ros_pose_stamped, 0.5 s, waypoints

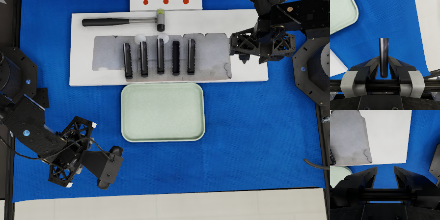R 22 -235 97, -4 0 -100, -7 -100 1, 36. L -214 214 121, 2 0 -100, -92 38 -2, 16. Camera -268 10 925, 19 -1 -98, -4 -100 0
right_pose: {position: {x: 0.0215, y: -0.2353, z: 0.0970}, orientation: {x: 0.999, y: -0.035, z: -0.020, w: 0.002}}
right_gripper: {position: 0.0358}
left_pose: {position: {x: -0.2143, y: 0.2141, z: 0.1213}, orientation: {x: -0.556, y: 0.831, z: -0.005, w: 0.007}}
left_gripper: {position: 0.0164}

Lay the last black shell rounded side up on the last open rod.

right_pose: {position: {x: 0.0215, y: -0.2354, z: 0.0969}, orientation: {x: 0.999, y: -0.035, z: -0.020, w: 0.002}}
right_gripper: {position: 0.0355}
left_pose: {position: {x: -0.1701, y: 0.1304, z: 0.1506}, orientation: {x: -0.776, y: 0.631, z: -0.025, w: 0.004}}
left_gripper: {position: 0.0005}
